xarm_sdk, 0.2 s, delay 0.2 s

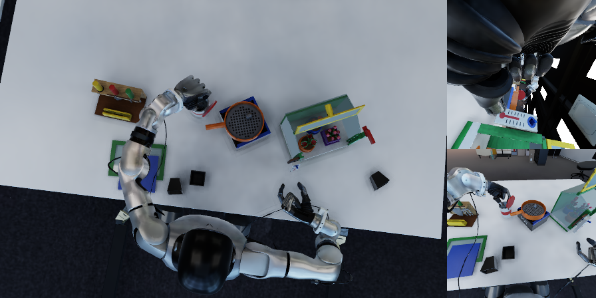R 219 -207 62, 95 29 7, 29 -96 3, 38, tips -13 -71 135, -14 -122 132, 0 -81 80, 14 -82 76, 29 -85 72. L 407 101 82, -14 -24 -96, 88 -48 -1, 23, tips -6 74 133, -9 110 131, -1 80 80, 14 84 74, 31 84 74. Camera 85 -33 1461, 14 3 -99, 20 -98 0
right.set_servo_cartesian([219.1, -207.5, 62.2, 21.5, -85.5, 175.5])
right.set_gripper_position(347)
right.move_thumb(-13.5, -71.4, 135.2)
right.move_index(-13.6, -122.3, 132.4)
right.move_middle(-0.1, -80.9, 80.2)
right.move_ring(14.2, -82.1, 75.8)
right.move_little(29.0, -84.7, 72.4)
left.set_servo_cartesian([407.4, 101.3, 82.0, -179.5, 15.8, 61.3])
left.set_gripper_position(220)
left.move_thumb(-6.0, 74.4, 133.0)
left.move_index(-9.3, 110.4, 131.3)
left.move_middle(-0.5, 80.4, 79.5)
left.move_ring(14.3, 83.6, 74.0)
left.move_little(30.7, 84.2, 74.4)

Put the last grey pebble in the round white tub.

right.set_servo_cartesian([219.2, -207.5, 62.3, 21.1, -85.5, 176.0])
right.set_gripper_position(373)
right.move_thumb(-13.4, -71.6, 135.1)
left.set_servo_cartesian([408.2, 102.0, 82.9, -179.9, 16.1, 61.7])
left.set_gripper_position(275)
left.move_ring(14.3, 83.6, 74.1)
